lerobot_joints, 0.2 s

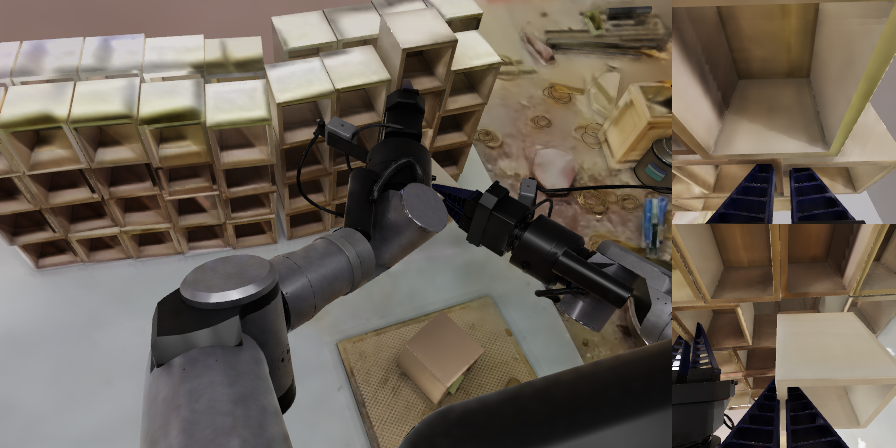R joints -12 -28 20 -77 18 -23 44, 502 -147 180, 89 46 -7, -7 -2 -100, 7. L joints -66 15 -73 -61 131 -44 64, 612 -114 311, 93 -36 0, 0 0 100, 14. Camera 51 188 806, 55 -20 -81, -29 -96 4
{"right_j1.pos": -11.8, "right_j2.pos": -28.2, "right_j3.pos": 20.3, "right_j4.pos": -77.2, "right_j5.pos": 17.9, "right_j6.pos": -22.8, "right_j7.pos": 44.5, "right_grip.pos": 7, "left_j1.pos": -66.3, "left_j2.pos": 15.0, "left_j3.pos": -73.0, "left_j4.pos": -61.5, "left_j5.pos": 131.2, "left_j6.pos": -43.6, "left_j7.pos": 63.6, "left_grip.pos": 14}

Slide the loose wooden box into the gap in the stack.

{"right_j1.pos": -16.4, "right_j2.pos": -27.1, "right_j3.pos": 20.4, "right_j4.pos": -72.0, "right_j5.pos": 17.8, "right_j6.pos": -23.3, "right_j7.pos": 44.9, "right_grip.pos": 0, "left_j1.pos": -66.3, "left_j2.pos": 15.0, "left_j3.pos": -73.0, "left_j4.pos": -61.5, "left_j5.pos": 131.2, "left_j6.pos": -43.6, "left_j7.pos": 63.6, "left_grip.pos": 0}
